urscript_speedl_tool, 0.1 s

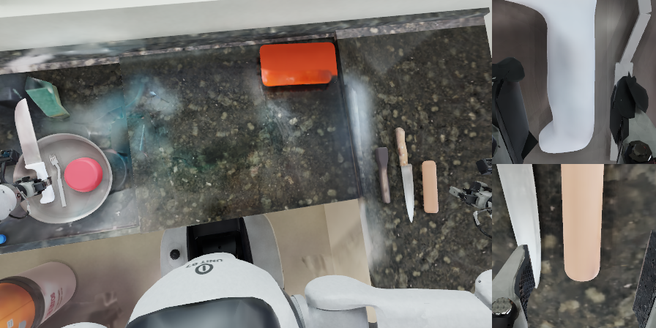R 747 825 -24, -1 95 32, 100 0 3, 62. L -564 966 -4, -2 97 25, 98 -3 22, 46. Camera 972, 9 99 6, 100 -9 0

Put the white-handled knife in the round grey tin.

speedl(in_tool([0.000, 0.000, 0.000, 0.00, 0.00, 0.00]), a=5) # right
rq_move(124) # right
speedl(in_tool([0.063, 0.012, -0.195, -0.02, 0.04, -0.01]), a=5) # left
rq_move(156) # left
